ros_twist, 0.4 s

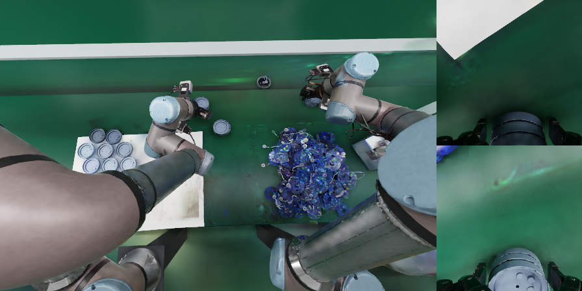R 642 -405 13, 23 -9 -97, 34 94 0, 77. L 616 94 11, 47 -28 -84, 51 86 0, 76. Camera 233 38 723, 28 -2 -96, -3 -100 1

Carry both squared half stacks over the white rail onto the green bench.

right_twist: {linear: {x: -0.008, y: 0.003, z: -0.003}, angular: {x: -0.18, y: -0.47, z: 0.01}}
right_gripper: {position: 0.077}
left_twist: {linear: {x: 0.001, y: -0.001, z: 0.000}, angular: {x: 0.01, y: 0.00, z: 0.00}}
left_gripper: {position: 0.070}
